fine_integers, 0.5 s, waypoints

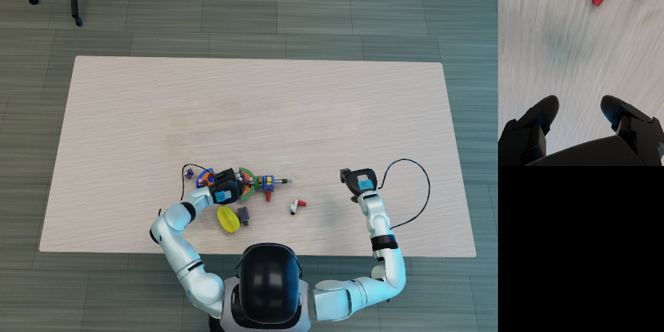R 320 -264 147, 1 1 -100, 90 44 1, 47, tips -13 53 128, -13 109 126, -47 42 56. L 351 117 110, 69 -3 -72, -9 -100 -4, 10, tips 9 71 124, 9 88 127, 46 40 54. Camera 59 57 1200, 30 0 -95, 3 -100 1
32020,-26439,14676,16602,26661,227,4744,-1304,5295,12769,-1336,10902,12595,-4688,4234,5565,35074,11687,10968,-29123,1502,-11646,974,921,7101,12432,902,8846,12680,4580,3963,5416

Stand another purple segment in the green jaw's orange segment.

32044,-26441,14699,16611,26650,227,5409,-1289,5378,12764,-1321,10844,12588,-4687,4235,5557,34319,11319,10097,-27513,1814,-14618,0,925,7084,12437,913,8885,12695,4579,3963,5413
